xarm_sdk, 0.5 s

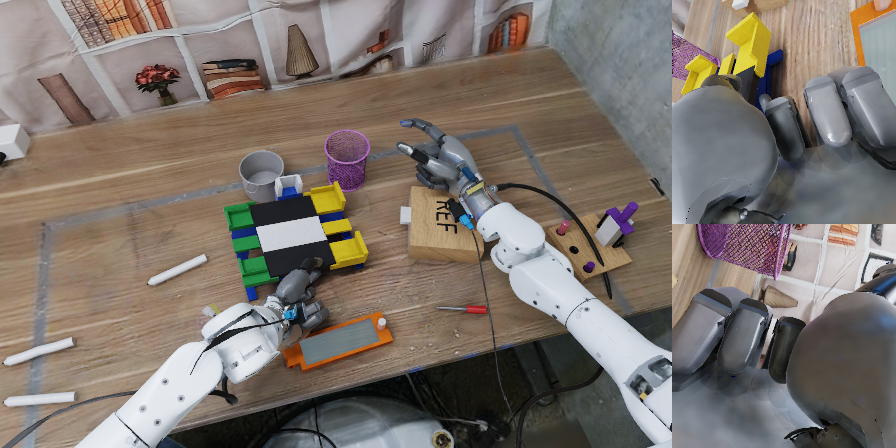R 658 -207 155, 46 88 14, -83 37 42, 94, tips -47 -117 228, -45 -227 228, -10 -145 131, 11 -149 125, 27 -153 115. L 485 -2 65, 57 -81 -13, -6 12 -99, 28, tips -28 146 235, -28 182 234, -4 146 139, 19 148 135, 33 153 123. Camera 48 86 875, 53 -15 -83, -27 -96 0
right.set_servo_cartesian([657.7, -207.5, 155.3, 71.2, 64.0, 135.1])
right.set_gripper_position(850)
right.move_thumb(-46.7, -116.8, 228.3)
right.move_index(-45.1, -226.8, 228.0)
right.move_middle(-9.7, -144.7, 131.2)
right.move_ring(10.7, -148.9, 125.2)
right.move_little(27.2, -152.8, 114.6)
left.set_servo_cartesian([485.1, -1.5, 64.9, -97.3, 1.2, -145.1])
left.set_gripper_position(252)
left.move_thumb(-28.1, 146.2, 234.6)
left.move_index(-27.5, 181.5, 234.1)
left.move_middle(-3.8, 145.9, 139.3)
left.move_ring(18.6, 147.8, 135.2)
left.move_little(32.7, 152.7, 122.8)

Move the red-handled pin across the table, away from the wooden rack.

right.set_servo_cartesian([608.6, -212.0, 152.9, 118.2, 67.2, 184.2])
right.set_gripper_position(727)
right.move_thumb(-44.5, -123.3, 229.7)
right.move_index(-42.3, -219.6, 229.6)
left.set_servo_cartesian([458.5, 6.8, 65.4, -86.9, 0.6, -144.3])
left.set_gripper_position(328)
left.move_thumb(-29.4, 143.6, 235.5)
left.move_index(-28.6, 184.7, 235.1)
